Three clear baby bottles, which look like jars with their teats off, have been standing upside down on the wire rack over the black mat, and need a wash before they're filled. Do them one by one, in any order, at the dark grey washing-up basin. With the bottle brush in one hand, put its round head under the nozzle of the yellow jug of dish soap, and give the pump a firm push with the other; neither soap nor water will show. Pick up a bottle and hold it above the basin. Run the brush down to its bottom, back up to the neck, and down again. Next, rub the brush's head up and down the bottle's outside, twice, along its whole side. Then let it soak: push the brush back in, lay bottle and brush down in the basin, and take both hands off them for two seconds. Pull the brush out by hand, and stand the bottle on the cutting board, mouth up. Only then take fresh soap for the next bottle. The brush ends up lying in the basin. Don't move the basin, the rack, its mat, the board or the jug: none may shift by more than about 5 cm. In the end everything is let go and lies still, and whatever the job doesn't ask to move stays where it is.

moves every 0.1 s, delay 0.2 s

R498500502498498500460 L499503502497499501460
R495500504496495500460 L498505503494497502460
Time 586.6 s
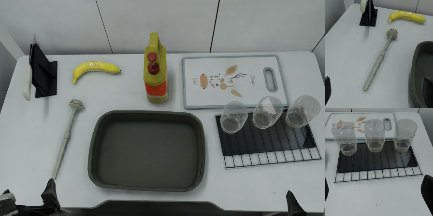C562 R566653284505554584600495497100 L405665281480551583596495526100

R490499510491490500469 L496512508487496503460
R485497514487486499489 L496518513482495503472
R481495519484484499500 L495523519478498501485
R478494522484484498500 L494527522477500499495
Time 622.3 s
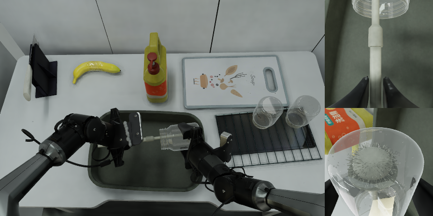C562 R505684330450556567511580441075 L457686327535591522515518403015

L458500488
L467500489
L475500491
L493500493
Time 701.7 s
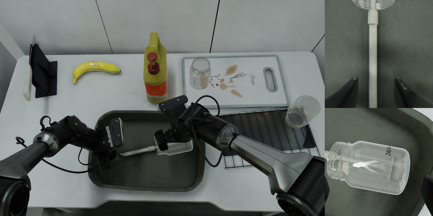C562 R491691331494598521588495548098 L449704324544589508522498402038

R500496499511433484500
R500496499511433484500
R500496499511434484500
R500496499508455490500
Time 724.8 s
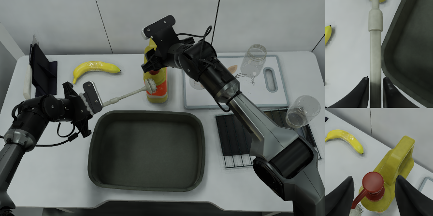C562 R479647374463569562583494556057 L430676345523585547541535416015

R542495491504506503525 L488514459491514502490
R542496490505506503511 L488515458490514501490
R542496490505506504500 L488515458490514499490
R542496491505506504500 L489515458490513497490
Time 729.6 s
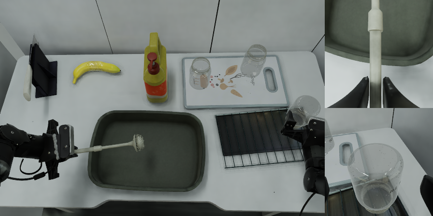C562 R590683344528540587596496471098 L420686319537590522516517403015

R500503499
R500503499
R500502499
hold
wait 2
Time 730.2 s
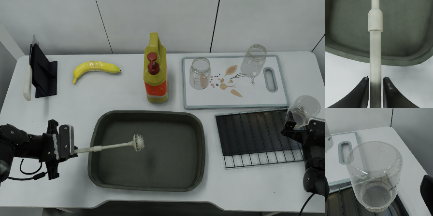C562 R590683344529541587595496470098 L420686319537590522516517403015

R500504503
R501508505
R502515512
R504518518
R505516525
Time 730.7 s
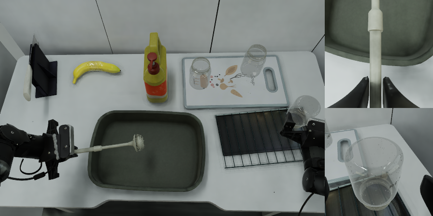C562 R590687345529542586595496470098 L420686319537590522516517403015

R506512529503499499500
R506506526503499499500
R505502522
R502498515502499499460
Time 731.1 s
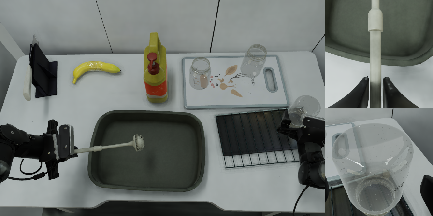C562 R592693350529543586595496470098 L420686319537590522516517403015

R501497510502499499460
R500496506501499499469
R500496505501499500478
R500497505501499500478
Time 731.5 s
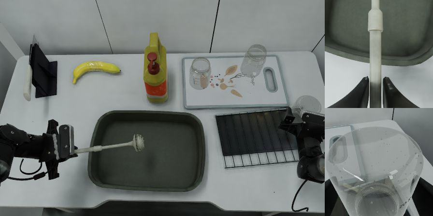C562 R593694354529542586595496470077 L420686319537590522516517403015

R500496505501499500478
R500491504
R500486502
R498473501501500501490
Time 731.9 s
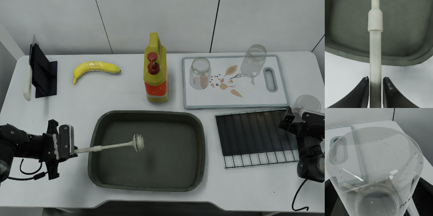C562 R592694355528542586596495471077 L420686319537590522516517403015

R496462500502500502490
R484462497504500507490
R473468493505500513490
R464476490505500517490
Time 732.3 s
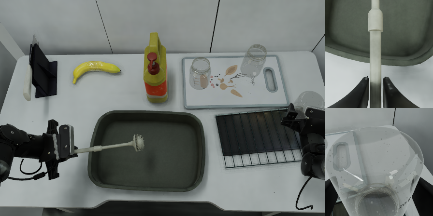C562 R591685354527542587596498471077 L420686319537590522516517403015

R462483485504501520490
R461486484503500521490
R461486484504500522490
R461487484503499522490
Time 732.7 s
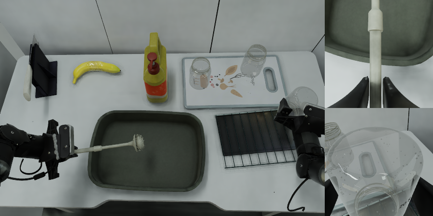C562 R580677351519541589595517472077 L420686319537590522516517403015

R460488484503499523490
R460490483501498523490
R460492483500498523490
R460494483499497523490
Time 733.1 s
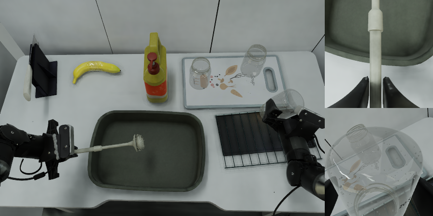C562 R568672347507540591588541475077 L420686319537590522516517403015

R460496483497497523490
R460499483496497524490
R459500483494497523490
R460502482493497523490
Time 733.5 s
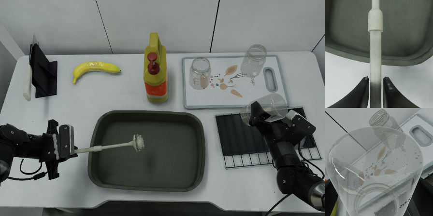C562 R557671343493542591576561478077 L420686319537590522516517403015

R460503482492497522490
R460503484491497521490
R459502485490497521490
R458502486490498521490
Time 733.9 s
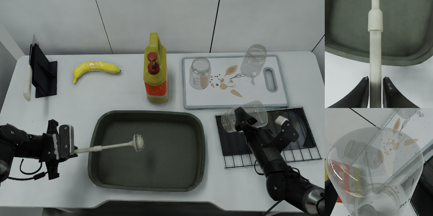C562 R545673339479546586561575474077 L420686319537590522516517403015

R458503486489499520490
R458504486488500519490
R458506486487500519490
R458506486486500519490 L503501501
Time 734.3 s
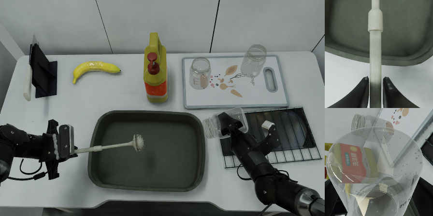C562 R532675335467549580544584467077 L420686319537590522516517403015

R458506485485501518490 L506501501
R458506485485501517490 L510501502
R462505486486502515490 L512501503
R471505489489502512490 L510501504
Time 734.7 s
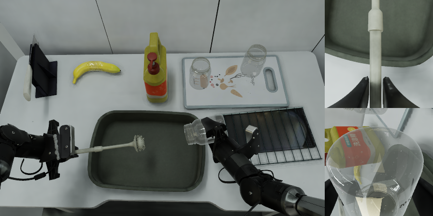C562 R520679332457553573526585454077 L421686318538590521515516403015

R476504491492501509490 L509501504
R479503493494501507490 L508501504501500500490
R480503494495501505490 L507501504
R483502495495501504490 L506501503
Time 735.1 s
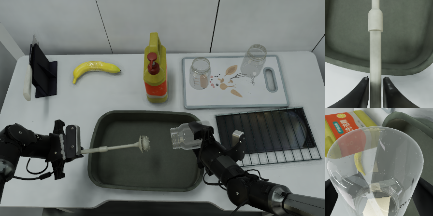C562 R512681330452555569516582446077 L425687319538590520515516402015

R486502495496501504490 L505501503
R490501496497500503490 L504501503
R490501496 L504500503
R490501497 L505500503
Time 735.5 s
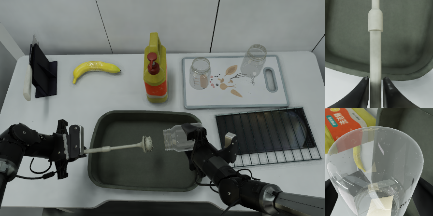C562 R508682329451555567512581442077 L426687319538590520514516402015

R489501497 L505501503
R490501497 L505501503
R493500498 L503500503
R496499499 L502500503
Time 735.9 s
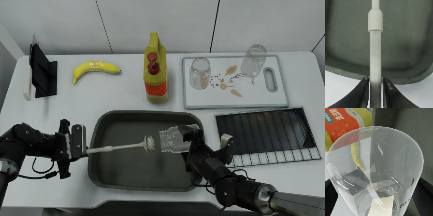C562 R505683328450556566511580441077 L428687319538590520514516402015

R498498500 L501500502
R498497501 L501500502
R498498501 L500500502
R498498500 L500500502
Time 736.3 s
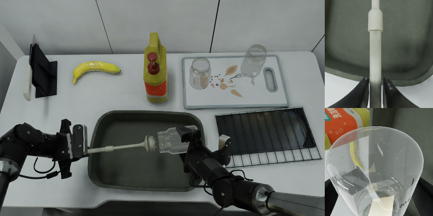C562 R504684328450556566511580441077 L428687319538590520514516402015

L500500502
hold
hold
hold
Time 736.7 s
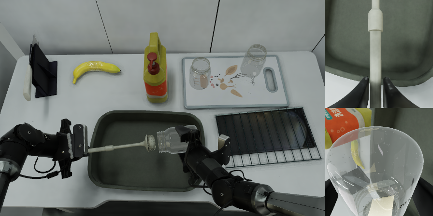C562 R504683328450556566511580441077 L428687320538590521515517403015

hold
L503498500500500501490
L505496500
L506495500499500502490
L505494500499500503490
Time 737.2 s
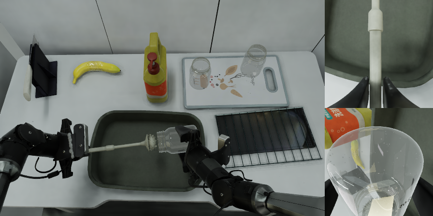C562 R504683328450556566511580441077 L429687320538590521515516403015

L502495501500500503490
L499495502
L498496503
L498497503
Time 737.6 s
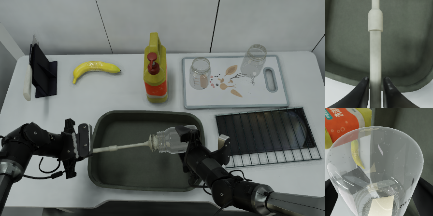C562 R504683328450556566511580441077 L431686319536591520516515402015

L498497503
L498497503
L498498502
L499499501
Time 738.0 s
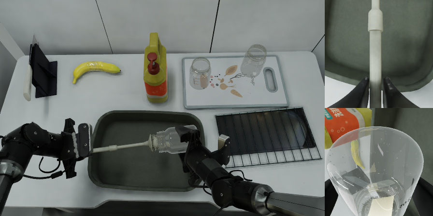C562 R504683328450556566511580441077 L431685319536591521516516403015

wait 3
L502500502
L505499503
L508500503
L510501502
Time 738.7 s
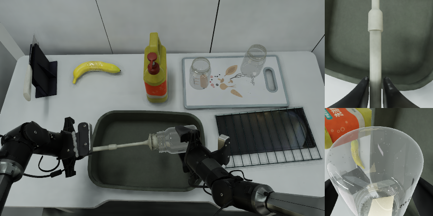C562 R504683328450556566511580441077 L431685320535591521515517403015

L507502502
L506502502
L506502502
L507502501
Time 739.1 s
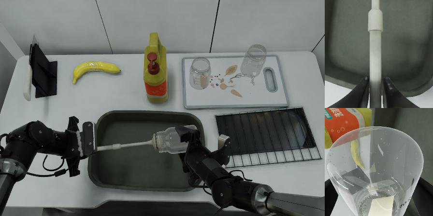C562 R504683328450556566511580441077 L434685320536591521514517402015

L507502501
L506502501
L504502501
L501502501
